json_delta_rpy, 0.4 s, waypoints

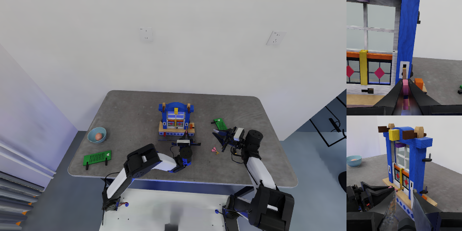R 327 -213 243, 54 83 -13, 84 -55 -3, 17. L 376 -68 146, 100 -2 -1, -2 -99 12, 6. Camera -105 -5 890, 64 3 -77, 5 -100 1

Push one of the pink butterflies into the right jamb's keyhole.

{"right": {"position": {"x": -0.7, "y": -0.3, "z": -0.2}, "rotation": {"roll": 0.0, "pitch": 0.1, "yaw": 0.1}, "grip": 0.20}, "left": {"position": {"x": 12.0, "y": -3.6, "z": -8.7}, "rotation": {"roll": 4.5, "pitch": -0.7, "yaw": 1.5}, "grip": 0.00}}
